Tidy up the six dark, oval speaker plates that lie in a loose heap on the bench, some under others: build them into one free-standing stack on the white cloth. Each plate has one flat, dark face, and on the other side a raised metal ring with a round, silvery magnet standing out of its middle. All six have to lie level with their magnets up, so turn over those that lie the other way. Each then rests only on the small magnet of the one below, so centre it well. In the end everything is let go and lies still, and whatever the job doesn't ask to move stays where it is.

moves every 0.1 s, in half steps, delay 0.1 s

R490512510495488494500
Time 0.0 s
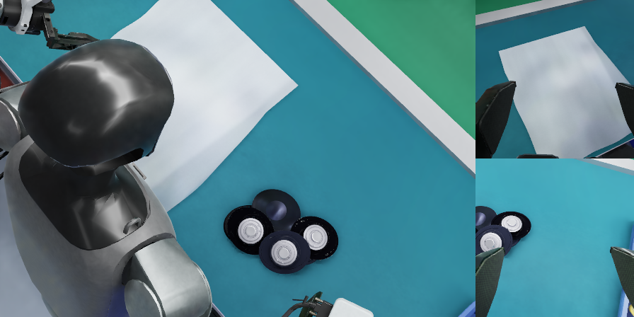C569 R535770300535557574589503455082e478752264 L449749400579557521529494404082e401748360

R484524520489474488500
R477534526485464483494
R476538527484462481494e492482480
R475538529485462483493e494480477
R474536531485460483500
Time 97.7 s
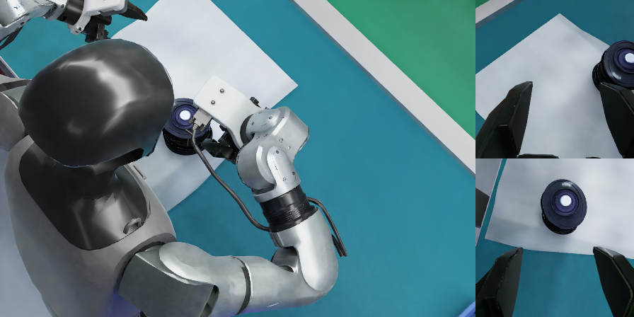C569 R490768360450579537560501580054e521740305 L467769403580560493492499400054e398731371

hold
hold
hold
hold
hold
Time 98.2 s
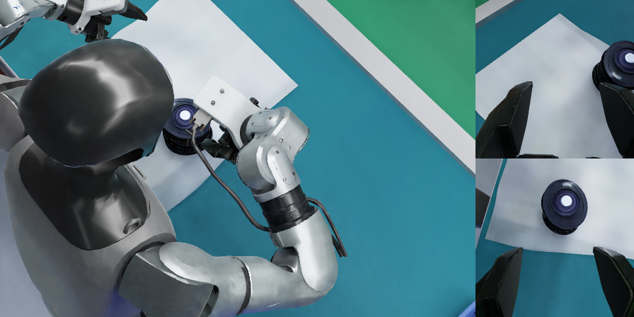C569 R490769360450578537560501580054e521740305 L467769403580560493492499400054e398731371

hold
hold
hold
hold
hold
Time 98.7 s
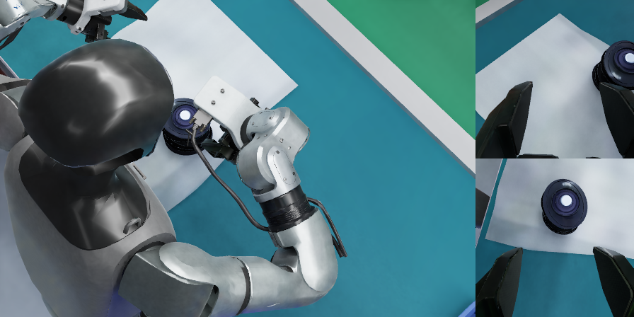C569 R490769360450578537560501580054e521740305 L467769403580560493492499400054e398731371

hold
hold
hold
hold
hold
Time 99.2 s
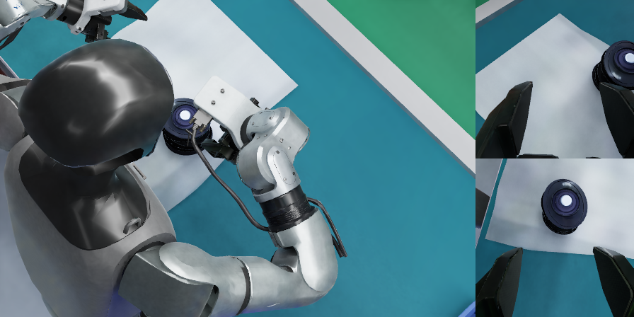C569 R490769360450578537560501580054e521740305 L467769403580560493492499400054e398731371

done
